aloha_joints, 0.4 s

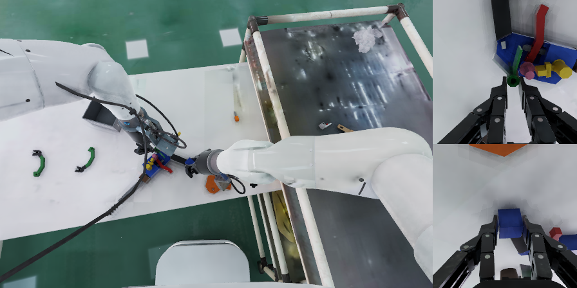R joints 78 -76 -105 76 -146 -38 -49, 324 53 20, 20 38 -90, -76 64 10, 30. L joints -98 73 105 -61 100 60 -19, 370 181 69, -1 0 -100, -88 47 1, 15. Camera 138 0 809, 32 -6 -95, -2 -100 5
[-1.719, 1.266, 1.825, -1.059, 1.745, 1.044, -0.337, 0.15, 1.358, -1.333, -1.835, 1.331, -2.551, -0.655, -0.857, 0.31]

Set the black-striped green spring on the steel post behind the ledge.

[-1.702, 1.263, 1.825, -1.060, 1.760, 1.018, -0.333, 0.00, 1.358, -1.333, -1.835, 1.331, -2.551, -0.655, -0.858, 0.24]
